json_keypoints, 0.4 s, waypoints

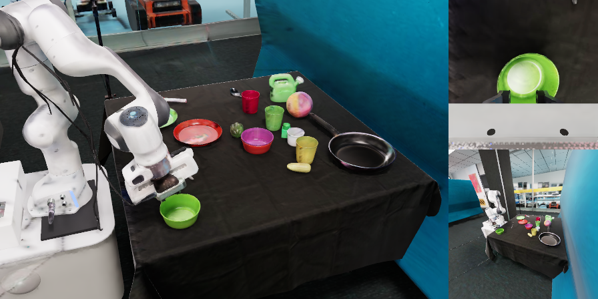R 294 -373 105, 22 4 -97, 96 15 23, 35. Camera 168 -1248 850, 26 78 -57, 95 -32 -1
{"arm": {"points": [266.8, -378.6, 221.7, 267.1, -377.4, 98.6, 320.0, -369.2, 111.1]}}

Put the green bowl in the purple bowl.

{"arm": {"points": [240.5, -386.1, 214.1, 240.3, -385.3, 90.8, 294.4, -376.1, 103.6]}}
